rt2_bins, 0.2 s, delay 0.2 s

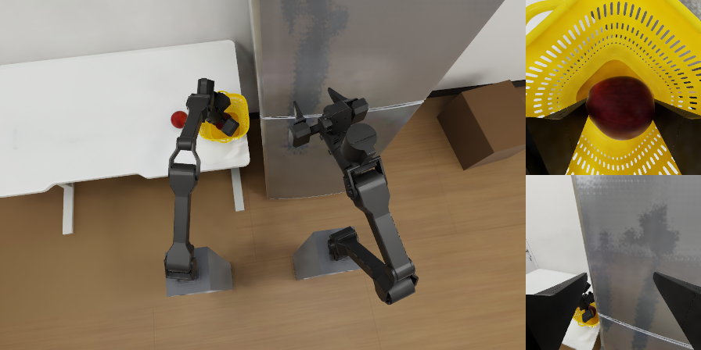R 315 -160 539, 96 28 -8, 28 -96 0, 86. L 552 87 53, 23 -30 -93, -73 -68 3, 69. Camera -85 14 1224, 32 -4 -95, -13 -99 0

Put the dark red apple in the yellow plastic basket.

0 128 128 128 128 128 128 0 128 129 125 128 128 128 67
